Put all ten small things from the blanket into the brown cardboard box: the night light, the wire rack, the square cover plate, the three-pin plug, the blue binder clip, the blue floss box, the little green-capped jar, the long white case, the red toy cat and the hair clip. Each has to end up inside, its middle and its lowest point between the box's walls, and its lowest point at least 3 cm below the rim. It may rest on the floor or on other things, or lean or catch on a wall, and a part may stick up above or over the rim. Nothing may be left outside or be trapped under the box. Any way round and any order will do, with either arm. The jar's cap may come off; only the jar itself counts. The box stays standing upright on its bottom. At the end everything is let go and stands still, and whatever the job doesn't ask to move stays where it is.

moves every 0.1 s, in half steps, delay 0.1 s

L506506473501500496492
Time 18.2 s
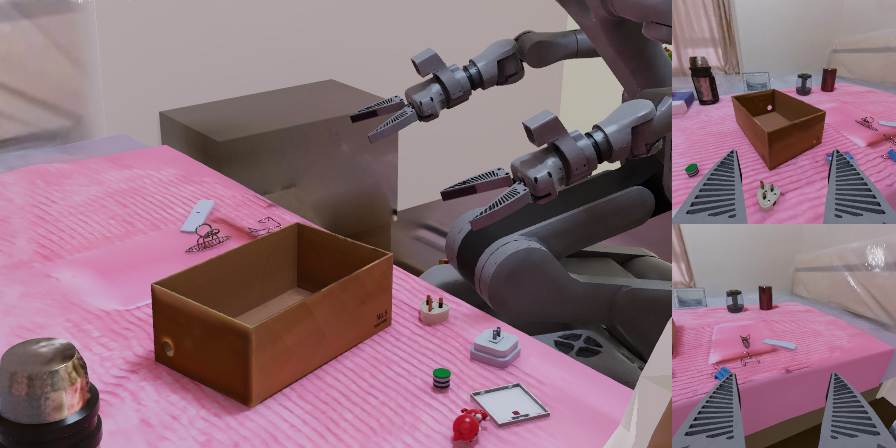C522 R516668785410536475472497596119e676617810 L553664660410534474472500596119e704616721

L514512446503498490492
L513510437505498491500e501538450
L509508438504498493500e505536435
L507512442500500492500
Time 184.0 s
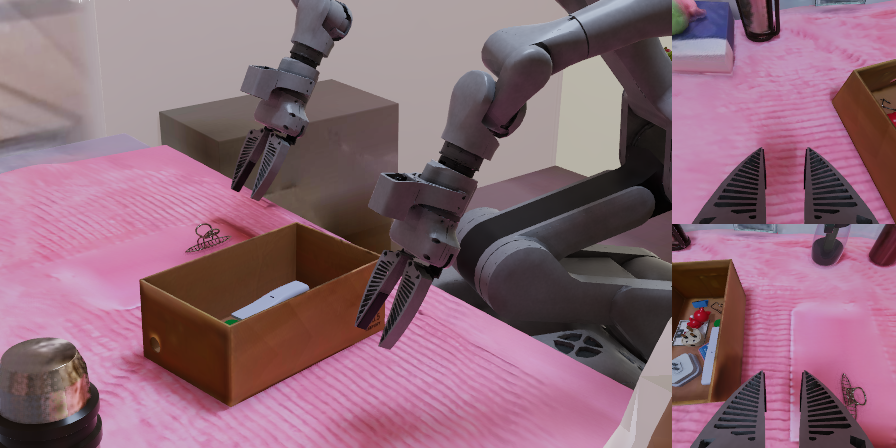C522 R464669692460585465434500575048e523596797 L517672568458587476451500587053e618556621

R467516559
R471520560497502503500
R476528559
R477530560
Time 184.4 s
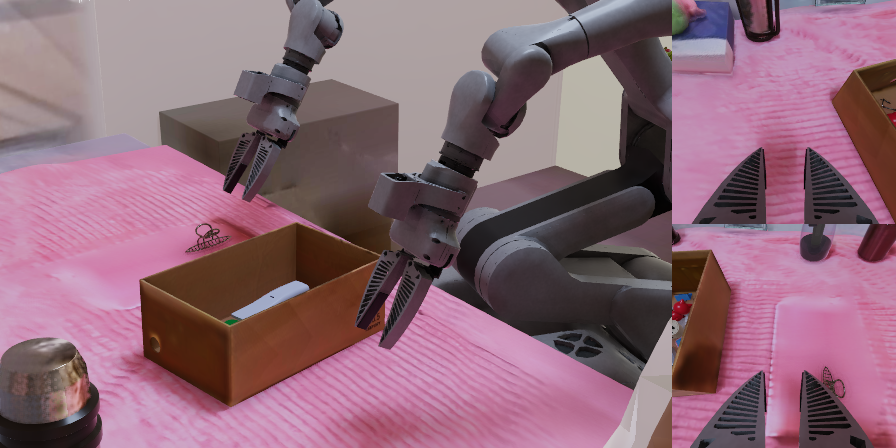C522 R458673703458583464434500575048e524597808 L517672568458587476451500587053e618556621

R477530560498502499500
R477534560
R487524536
R489520530499500502500e510520522
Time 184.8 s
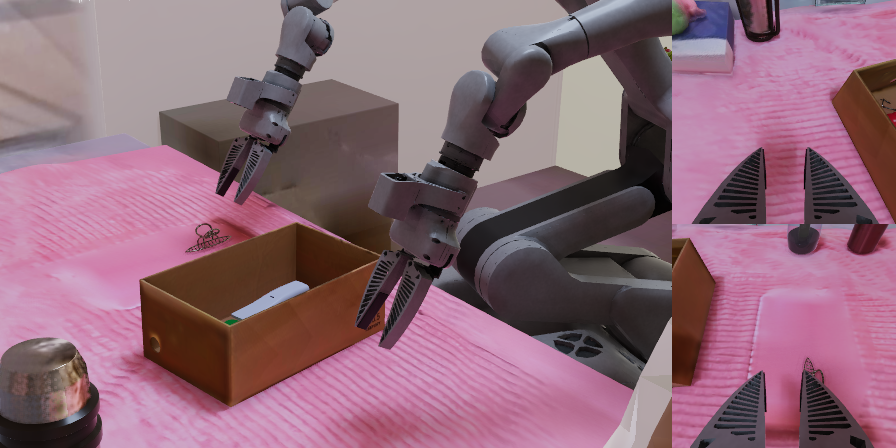C522 R454679714458583463434500575048e526599817 L517672568458587476451500587053e618556621

R486522531e511522524
R487516528
R490500512
R488498507
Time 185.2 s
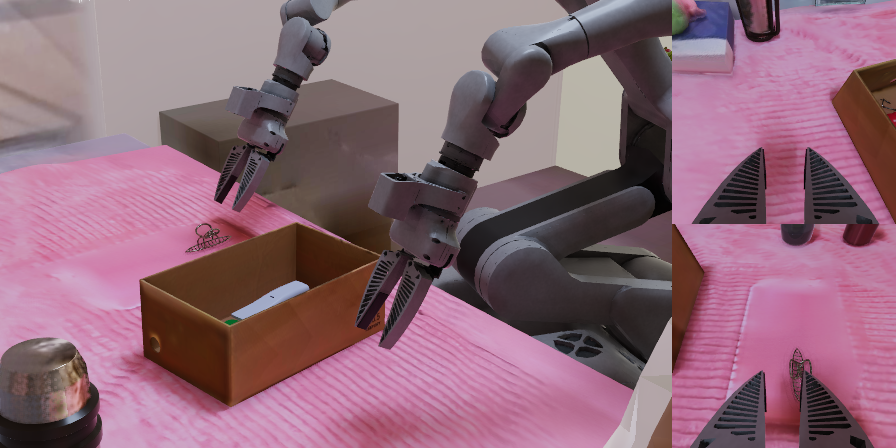C522 R452685721458583464434499575048e528602820 L517672568458587476451500587053e618556621

R486502504
R488504505
R491504503
R491502503
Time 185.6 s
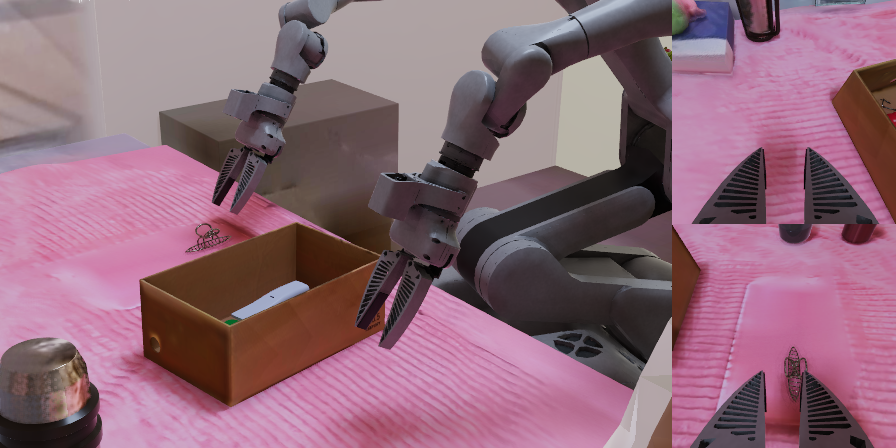C522 R450687723458583464434499575048e528603821 L517672568458587476451500587053e618556621

R491502503
R493504502
R493506504
R493506504
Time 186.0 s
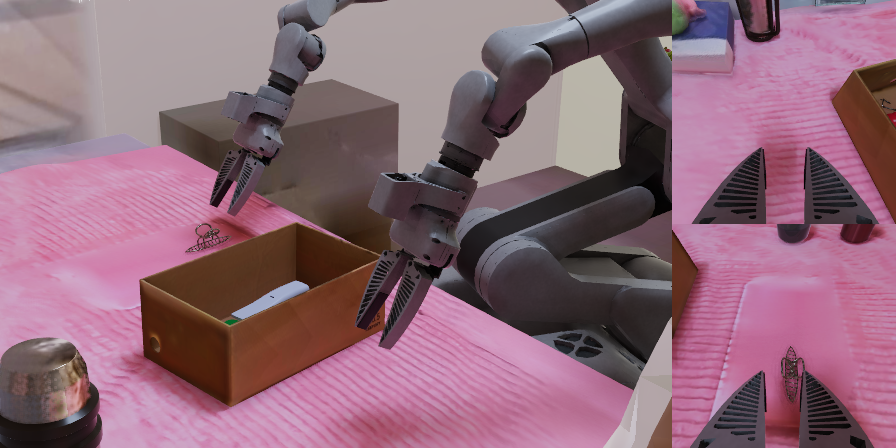C522 R449688723457583463434499575048e529604821 L517672568458587476451500587053e618556621

R495504503
hold
hold
hold
R485520502498500499521
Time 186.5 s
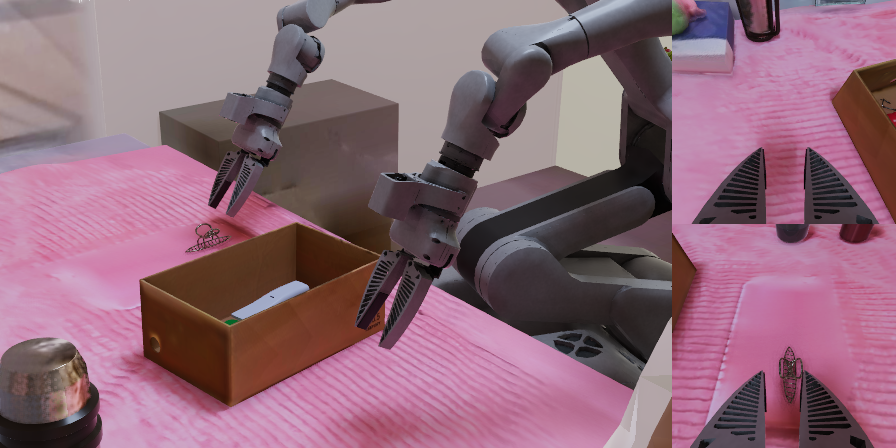C522 R449689724457582463434500575048e529604821 L517672568458587476451500587053e618556621

R472538504498498499521
R480532502500498500511
R487526496
R488528490
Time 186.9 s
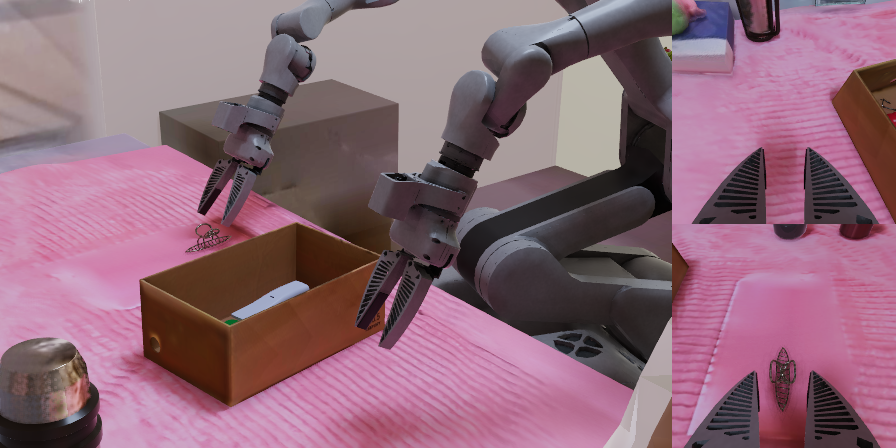C522 R444694724457582462434500575067e529606819 L517672568458587476451500587053e618556621

R490530491
R492526491500498500500
R495516494
R497512495
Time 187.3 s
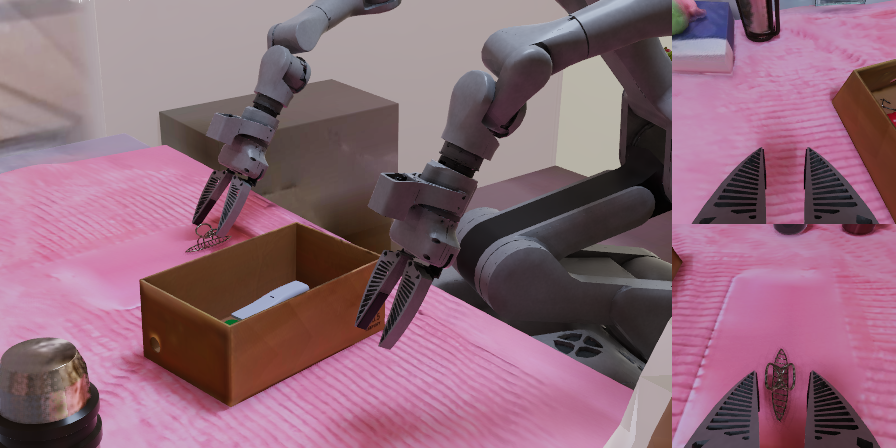C522 R442699723457582462433500574067e528608816 L517672568458587476451500587053e618556621

R497512495
R497512495
R498512493
R498512493
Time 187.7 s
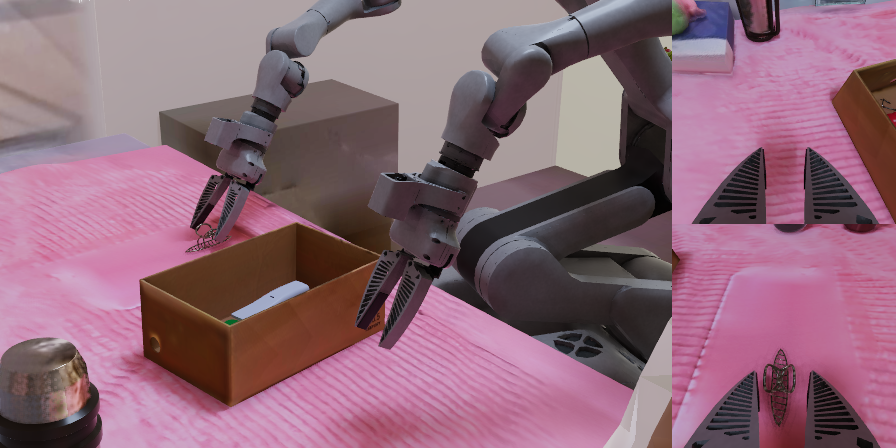C522 R441701723457582462433500574067e528609815 L517672568458587476451500587053e618556621

R500512494
R499510496
R499506498
hold
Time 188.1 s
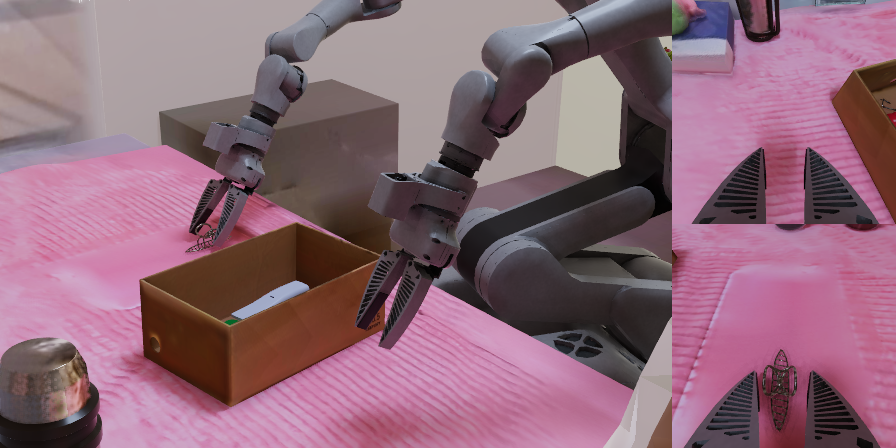C522 R440703722457582462433500574067e528610814 L517672568458587476451500587053e618556621

hold
hold
hold
R501500498500498500460
R501500498500500500460
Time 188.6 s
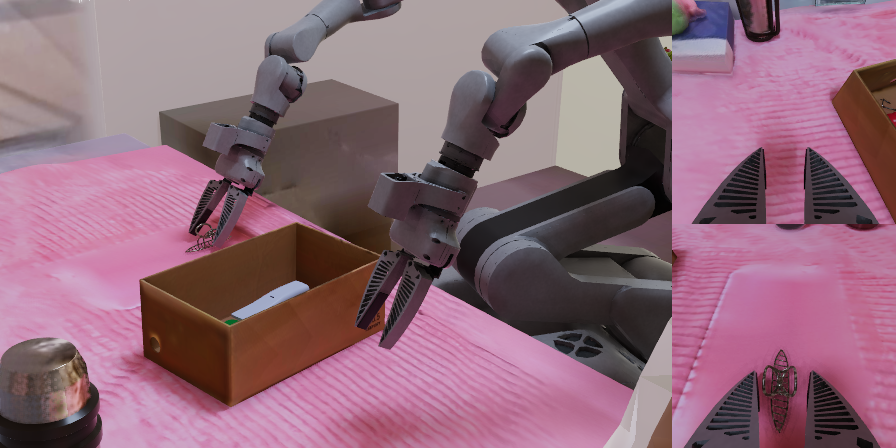C522 R440703722458582462433500574058e528610813 L517672568458587476451500587053e618556621

R500500500500500500460
R501500498500500500460
R502500499500500500460
R500500500500500500460
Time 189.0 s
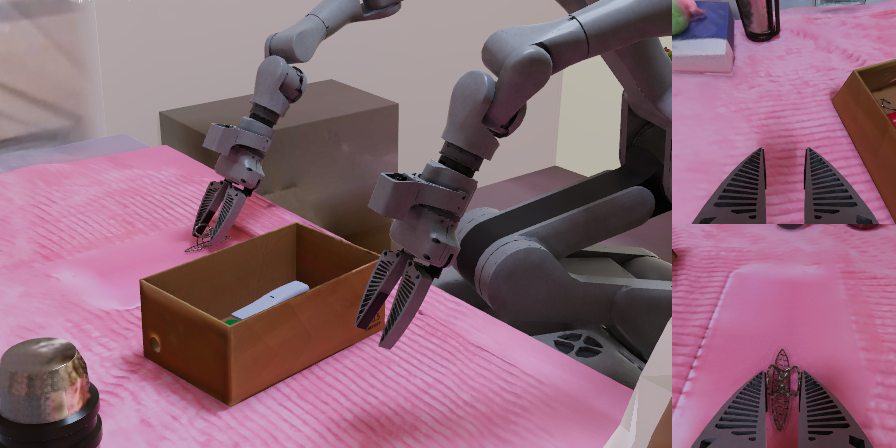C522 R440703722457582462433499574045e528610813 L517672568458587476451500587053e618556621

R501478498
R501456498
R502420488
R501390477
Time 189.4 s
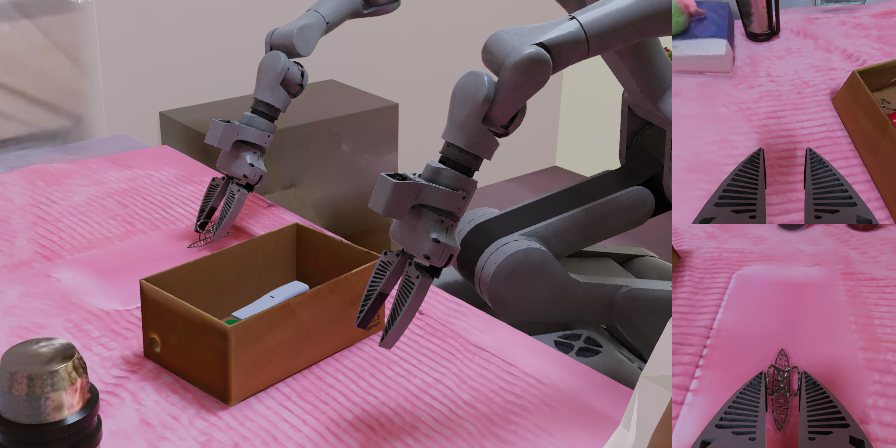C522 R442700722458583463433500574045e528608814 L517672568458587476451500587053e618556621

R492412477
R491456489e497496497
R494480494e501506496
R499492498
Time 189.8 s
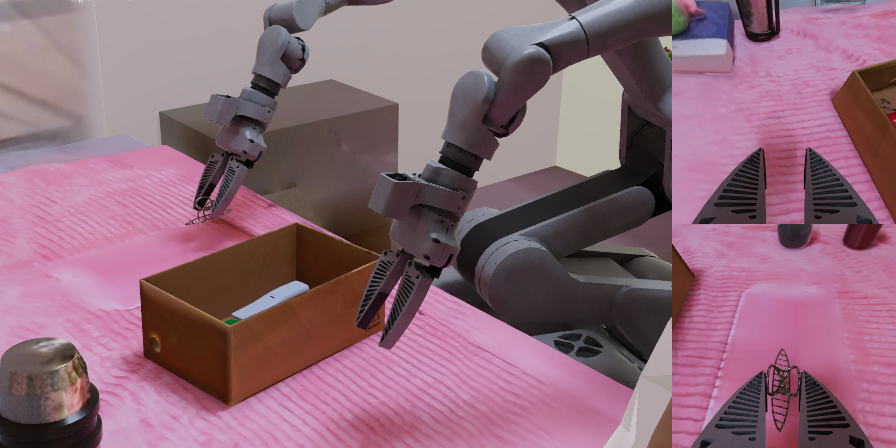C522 R442689719458582462433500574045e526604814 L517672568458587476451500587053e618556621

R497490497
R493486496
R495488496
R496494499
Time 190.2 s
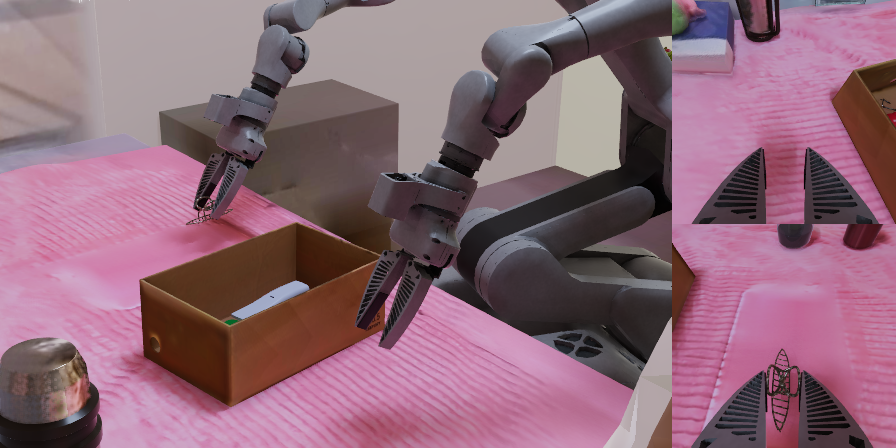C522 R442688719458582462433500574045e526604814 L517672568458587476451500587053e618556621

hold
hold
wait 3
R510480480
R521460460
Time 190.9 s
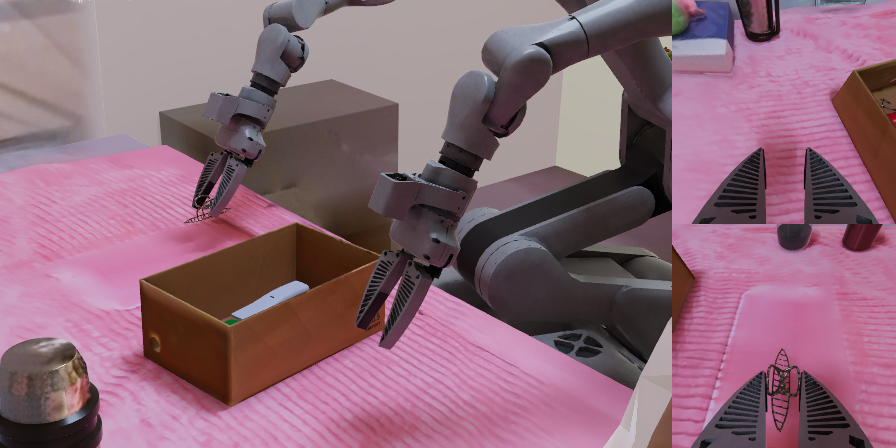C522 R442687719457582462433499574045e526604813 L517672568458587476451500587053e618556621

R530454442
R529458438
R532462437
R533464435
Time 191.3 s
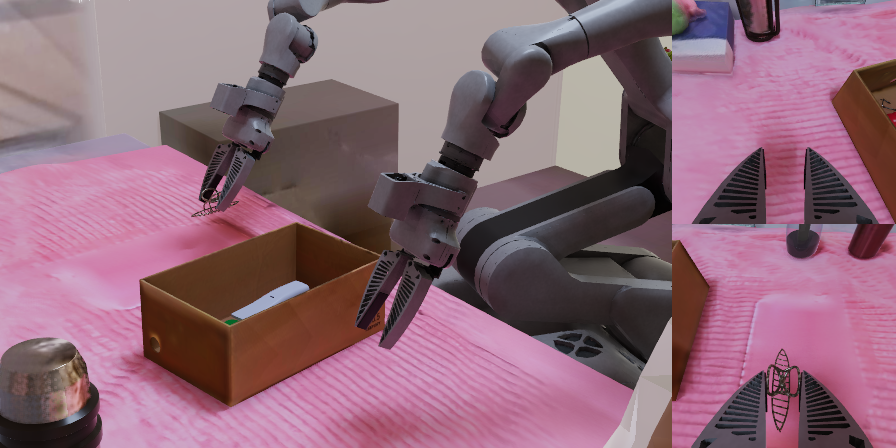C522 R447680709457582463433499574045e525602808 L517672568458587476451500587053e618556621

R533466435e497504455
R533466435e498506453
R540482439
R538478436501500498490
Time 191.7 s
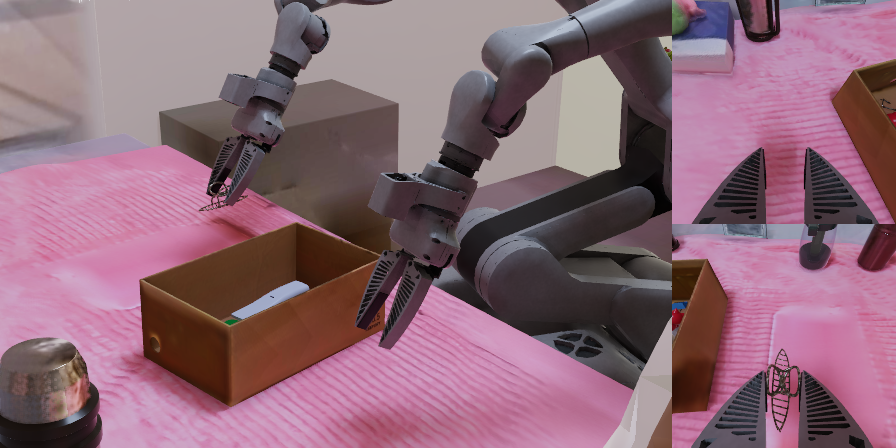C522 R452673697457582462433499574045e524602800 L517672568458587476451500587053e618556621

R534472435
R531466432
R529466432
R529466432
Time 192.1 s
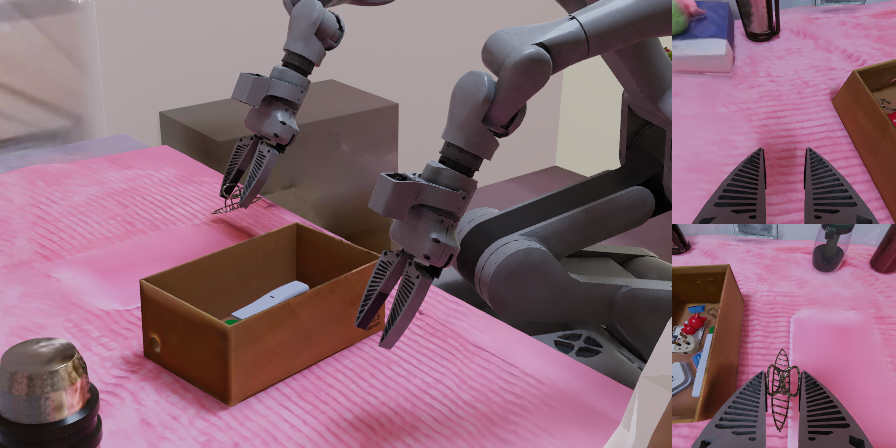C522 R459669685458583463433499574045e524601790 L517672568458587476451500587053e618556621

R532468430498502501490
R532470430
R534474431
R534476431e510470447
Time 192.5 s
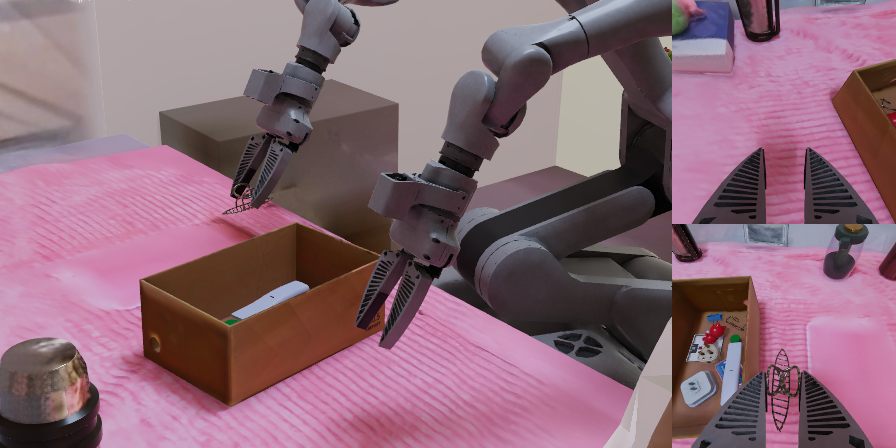C522 R465664673457583463434499575045e526599779 L517672568458587476451500587053e618556621

R534480429e513470445
R528492435
R531512438
R534526443
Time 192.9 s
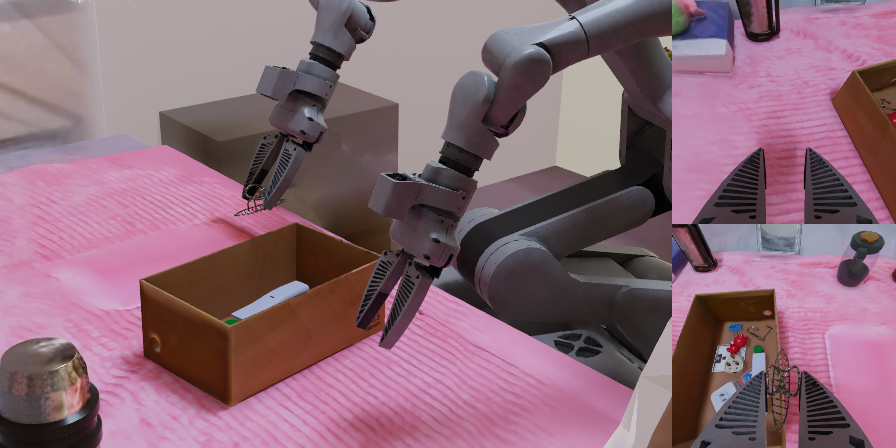C522 R472660658457582462434501575045e529595768 L517672568458587476451500587053e618556621

R529546452
R522562461
R516574474e523520472
R514578481e522524477
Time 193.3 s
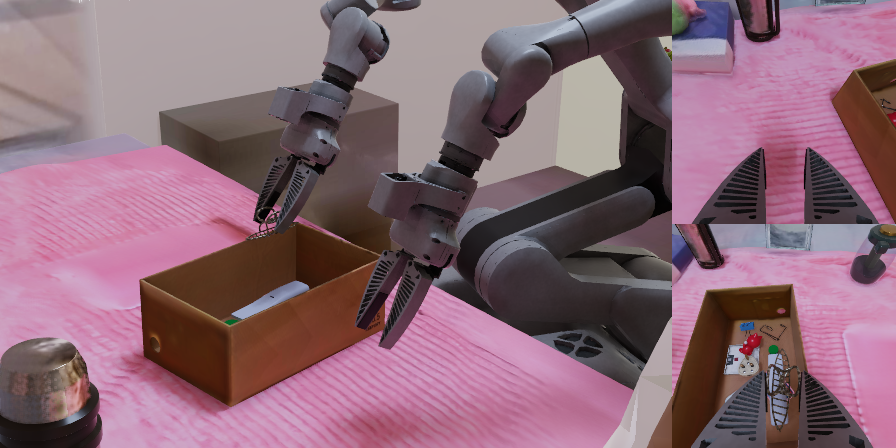C522 R477668649457582462434500575045e534598759 L517672568458587476451500587053e618556621

R508570488
R506566494
R505556497
R502536501
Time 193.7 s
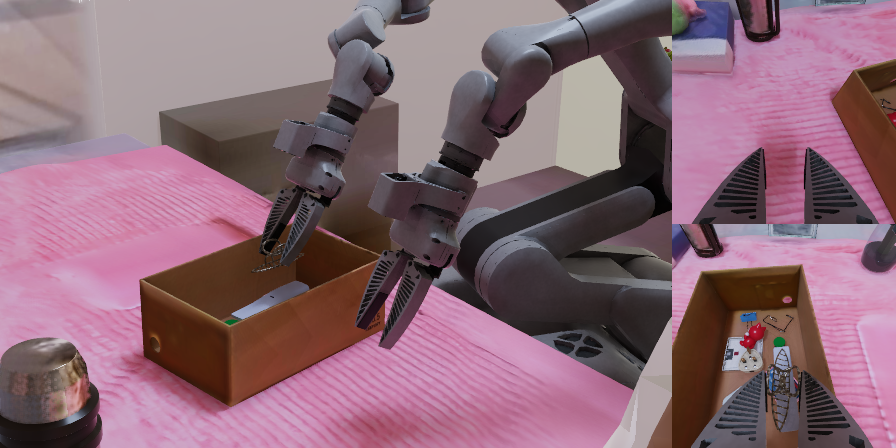C522 R479680645458582462434501575045e538602756 L517672568458587476451500587053e618556621

R499530504
R496532505
R498532506
R499528504
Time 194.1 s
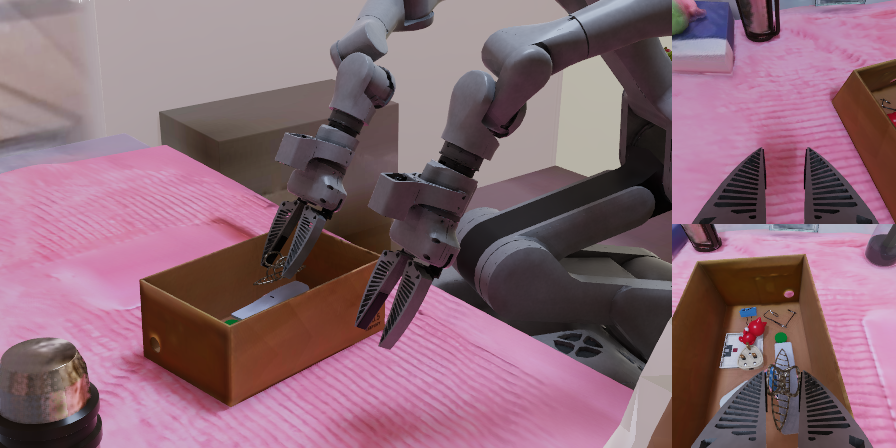C522 R480684644458582462434501575045e540605754 L517672568458587476451500587053e618556621

R497524503
R496522505
R496522505
R496522505
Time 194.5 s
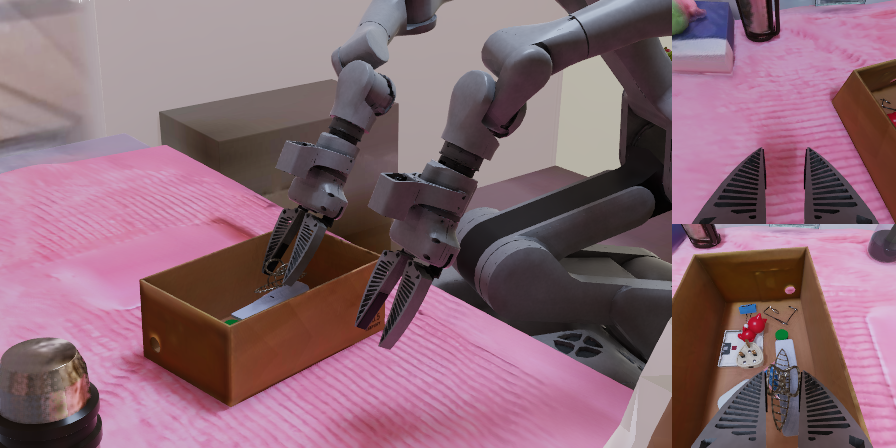C522 R480687644458582462434501575045e541606753 L517672568458587476451500587053e618556621

R496520505
R496516507
R496512507
R496510507
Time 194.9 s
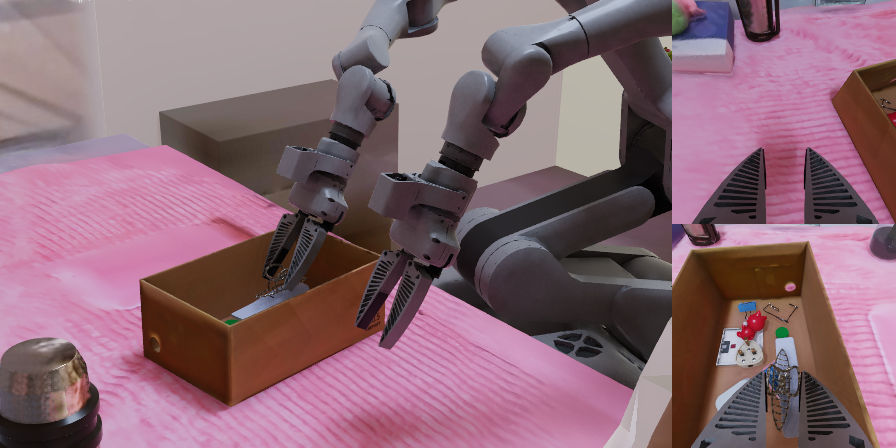C522 R480689644458582462434501575045e542607753 L517672568458587476451500587053e618556621

R496510507
R496508507
R496508507
R496506505
R497504503
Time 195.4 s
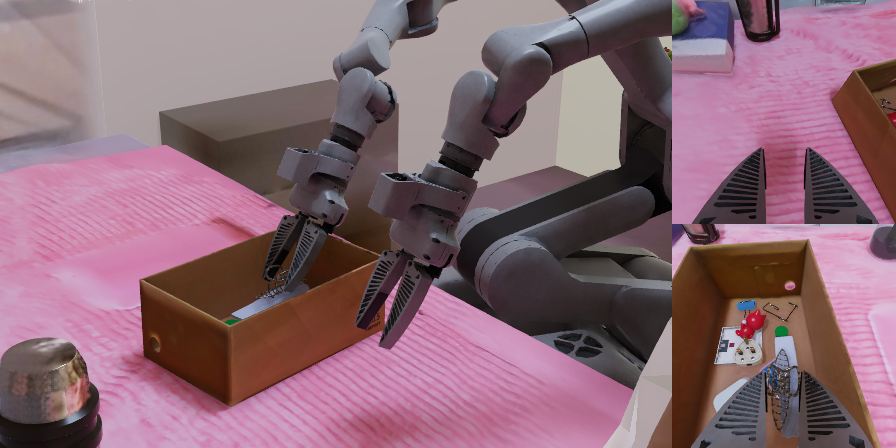C522 R480690644457582462434500575045e542607753 L517672568458587476451500587053e618556621

hold
hold
hold
hold
R500500500500502500516
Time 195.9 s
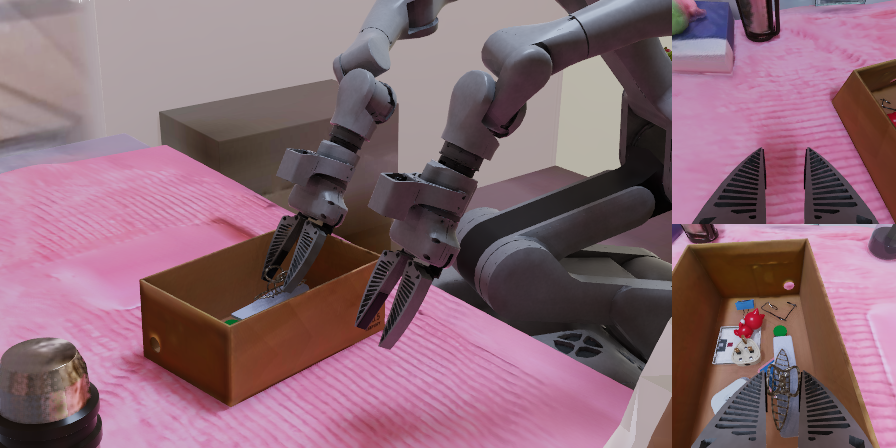C522 R479690645457582462434500575045e542607753 L517672568458587476451500587053e618556621

R500500500500502500516
R502500499499500498515
hold
hold
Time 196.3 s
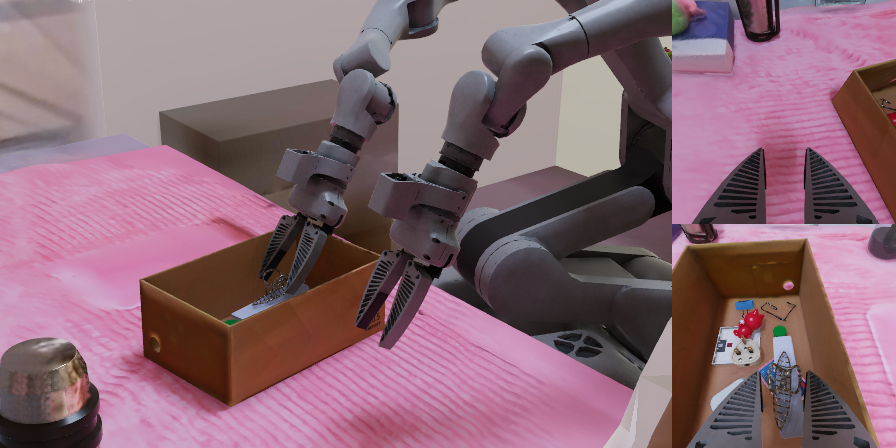C522 R479690645457582462434500575059e542607753 L517672568458587476451500587053e618556621

hold
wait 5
R504454501500500500533
R507412504500500500533
R512386510498500501517
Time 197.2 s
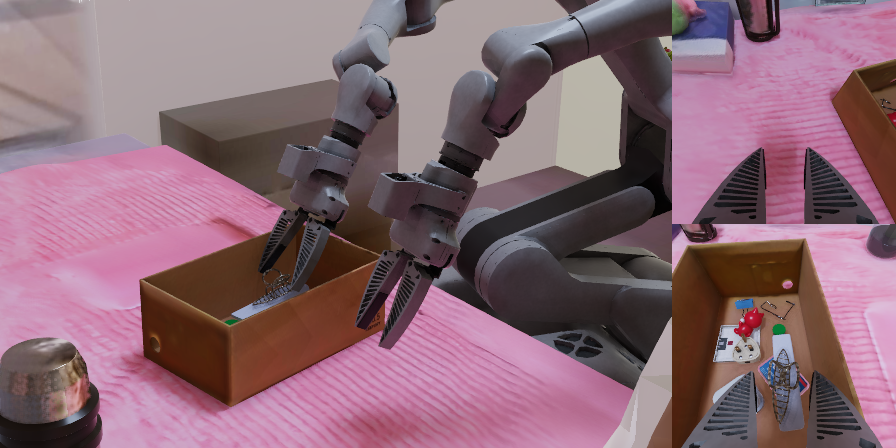C522 R481686646458583463434500575081e540605755 L517672568458587476451500587053e618556621

R518388518
R524406524
R527422527
R533436529
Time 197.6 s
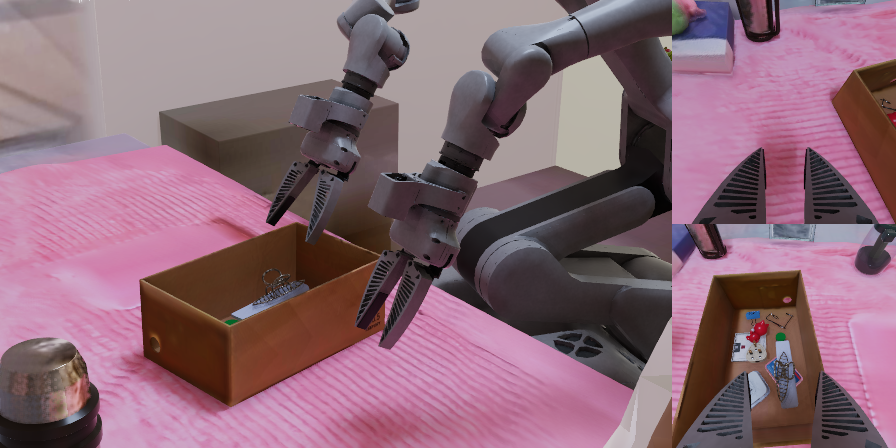C522 R486668651458583463434500575091e533597762 L517672568458587476451500587053e618556621

R534442531e463424552
R520462531
R503466518498500506500
R505488516e491462516
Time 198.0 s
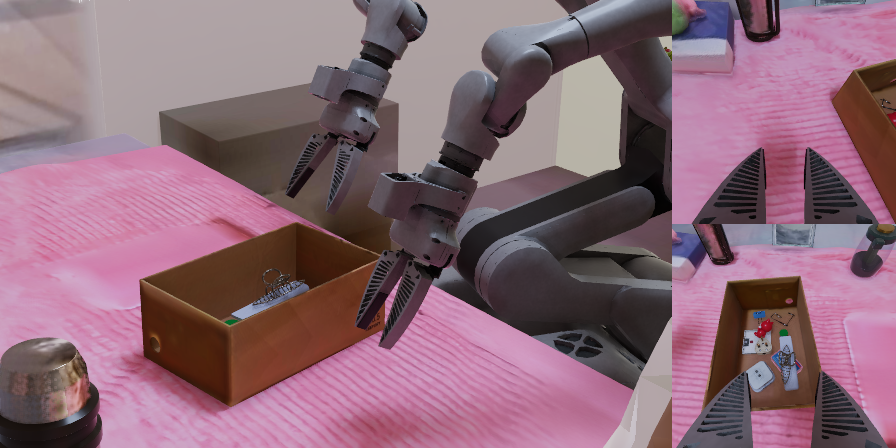C522 R493658655458582462434501575091e527588771 L517672568458587476451500587053e618556621

R505496518e494456513
R501486511
R501490509
R503498511e501464504
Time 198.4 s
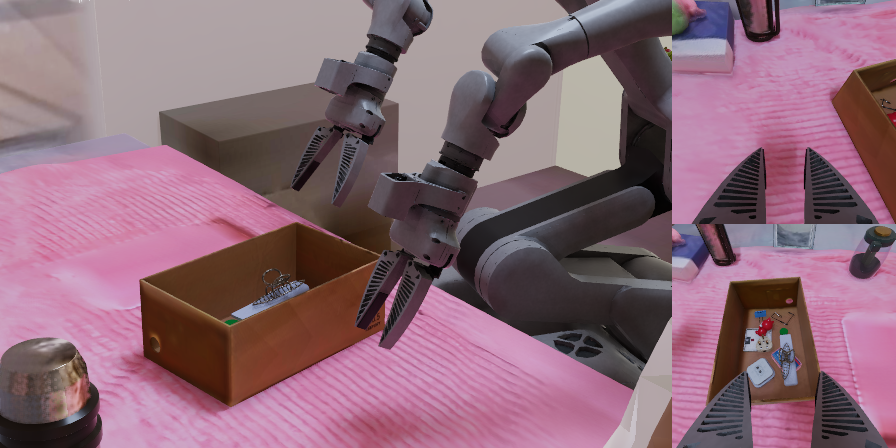C522 R495656658458582461433501575091e526582773 L517672568458587476451500587053e618556621

R503500511e501454504
R498488506
R499492504
R496502505e503476497
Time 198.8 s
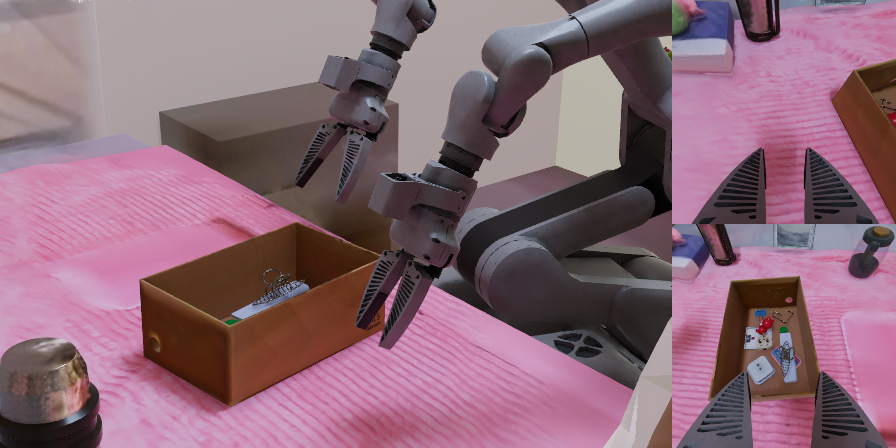C522 R497655659458582461433501575091e526576775 L517672568458587476451500587053e618556621

R494504506e503478497
R496496501
R497502503
R497504503
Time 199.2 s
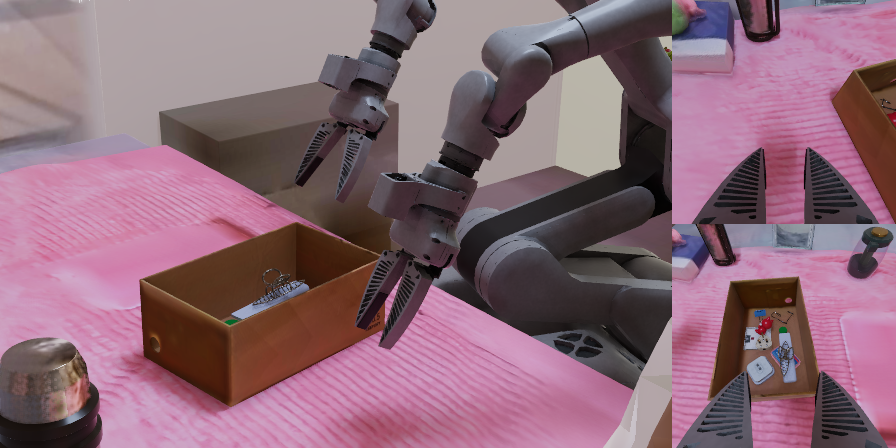C522 R497655659458582461434501575091e526574775 L517672568458587476451500587053e618556621

R497504503
R498502501
hold
hold
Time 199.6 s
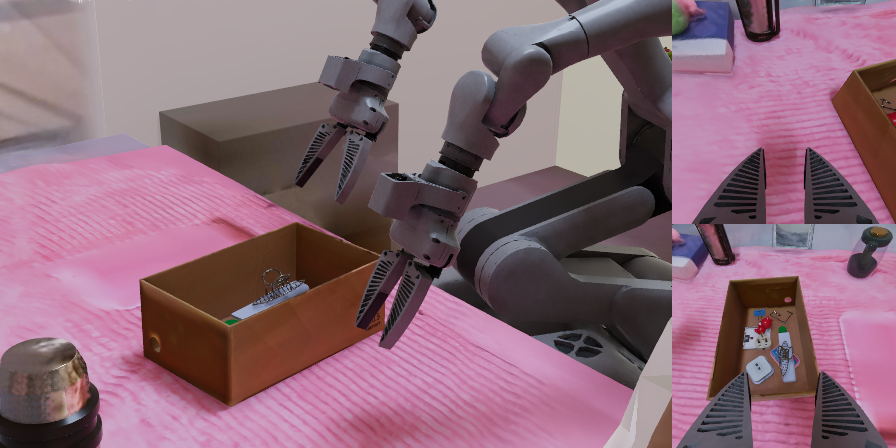C522 R497656659458582462434501575091e526574775 L517672568458587476451500587053e618556621

hold
hold
hold
hold
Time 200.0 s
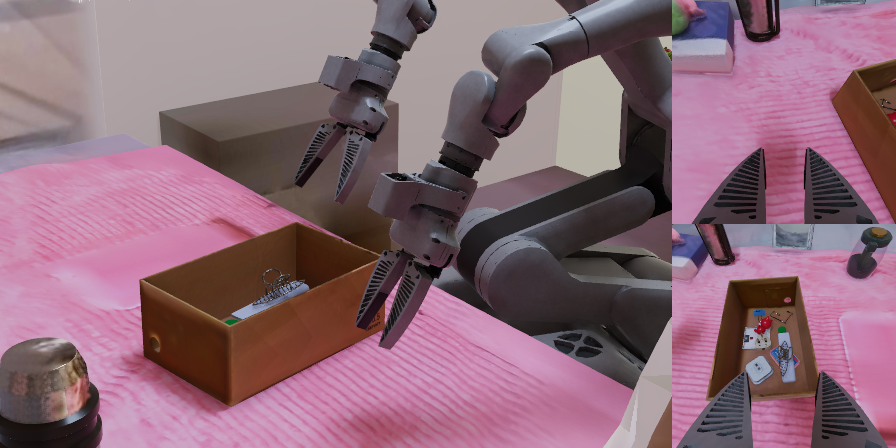C522 R496656659457582462434500575091e526573775 L517672568458587476451500587053e618556621

hold
hold
hold
hold
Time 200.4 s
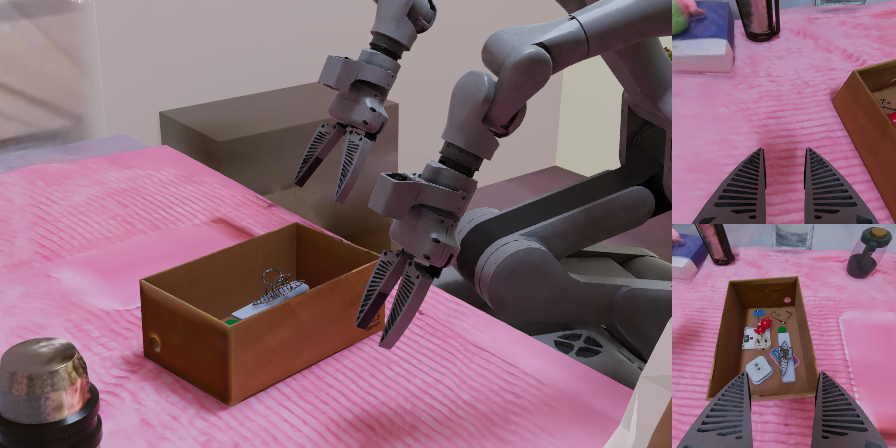C522 R496656659457582462434500575091e526573775 L517672568458587476451500587053e618556621

hold
hold
hold
hold
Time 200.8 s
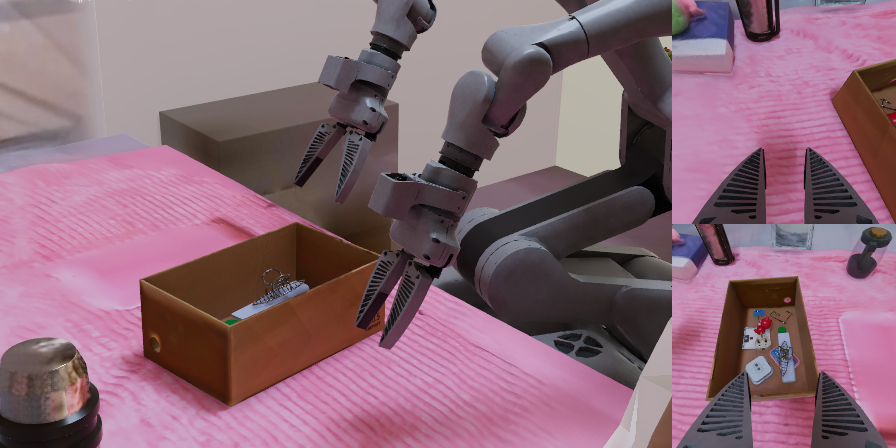C522 R496656659457582462434500575091e526573775 L517672568458587476451500587053e618556621

done
